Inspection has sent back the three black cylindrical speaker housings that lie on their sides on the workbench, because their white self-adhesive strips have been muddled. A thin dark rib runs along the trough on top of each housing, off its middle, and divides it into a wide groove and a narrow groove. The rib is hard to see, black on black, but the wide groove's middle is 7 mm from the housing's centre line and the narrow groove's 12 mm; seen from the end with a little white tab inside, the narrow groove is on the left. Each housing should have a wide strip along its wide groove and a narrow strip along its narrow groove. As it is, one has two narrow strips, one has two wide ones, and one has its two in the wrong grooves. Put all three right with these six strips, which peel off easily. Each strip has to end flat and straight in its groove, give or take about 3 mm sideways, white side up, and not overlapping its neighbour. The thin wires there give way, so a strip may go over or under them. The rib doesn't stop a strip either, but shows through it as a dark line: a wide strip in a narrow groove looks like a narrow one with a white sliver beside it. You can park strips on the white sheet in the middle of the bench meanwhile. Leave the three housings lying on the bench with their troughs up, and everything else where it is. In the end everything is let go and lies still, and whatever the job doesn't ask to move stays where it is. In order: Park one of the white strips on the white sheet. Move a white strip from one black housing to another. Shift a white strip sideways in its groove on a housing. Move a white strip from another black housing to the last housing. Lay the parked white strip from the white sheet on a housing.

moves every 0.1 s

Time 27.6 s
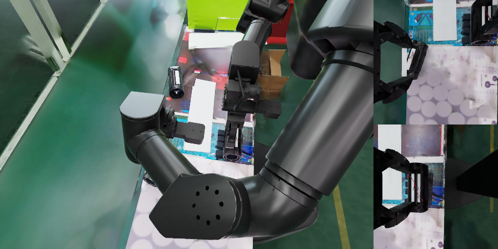C555 R534694365499600500486500401079e565615443 L476682336500600500486500401079e514586272

R502501500500500499492
R501501500500500499492
hold
hold
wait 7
R502497500 L508500503
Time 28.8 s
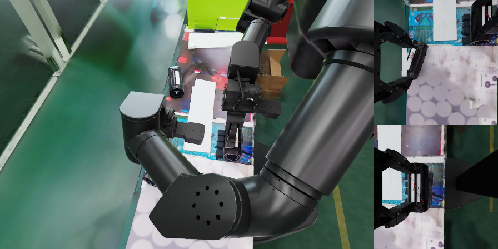C555 R535694365500600500486500401079e564615444 L477682336500600500486500401079e515587272

R502493500 L517501507
R499486502 L529502512
R496480505499499500490 L537502515
R485481517499498501490 L547502519
R476483527500497501490 L552503521
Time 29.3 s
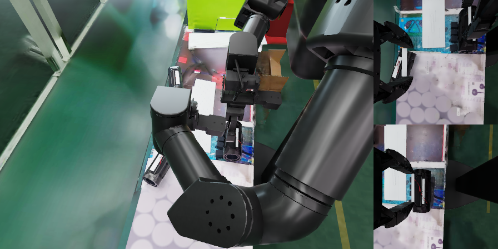C555 R533687370501600500489500401079e563613448 L492682343499600500487500401079e521591271

R467489539501497501490e477485532 L555503523
R463493543500497501490e475481535 L556503523
R460497548500497502490 L556502524
R461498547500497501490 L556502523
R461499548501497501490 L556502524
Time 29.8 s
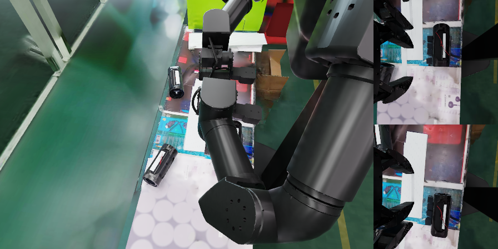C555 R516685391501600500496500400079e553604464 L518684354499600500487499401079e531599273

R460498548501497501490 L556502524
R461498548500497501490 L551505521
R460498548500497501490 L545508518
R461498548501497501490 L533511512
R461498547501497501490 L524514509
